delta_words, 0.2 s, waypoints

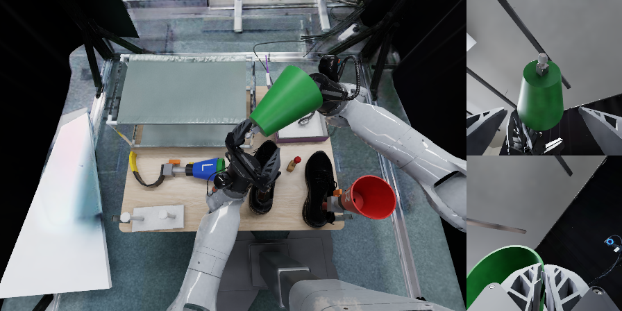R 97 332 258, -76 -63 -16, -59 56 58, 5. L 59 385 169, 31 -89 34, 58 -11 -81, 77. Camera 792, 0 95 32, 100 0 0

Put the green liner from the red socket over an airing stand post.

R left 2 near 1 tipaway 0 close 5 L left 9 up 3 near 3 ccw 1 tipright 1 open 1
